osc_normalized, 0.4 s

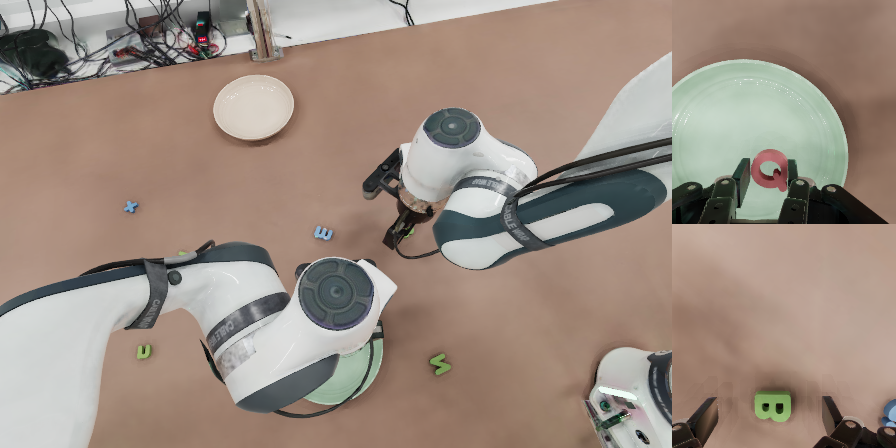R 394 -209 15, 0 0 -100, 59 -81 0, 84. L 197 -20 70, 0 -1 -100, -14 -99 1, 31. Camera 141 1 747, 38 -8 -92, -22 -98 0

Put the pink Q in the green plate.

[0.000, 0.000, 0.000, 0.000, 0.000, 0.000, -1.00, -0.003, -0.008, -0.115, 0.000, 0.000, 0.000, 1.00]
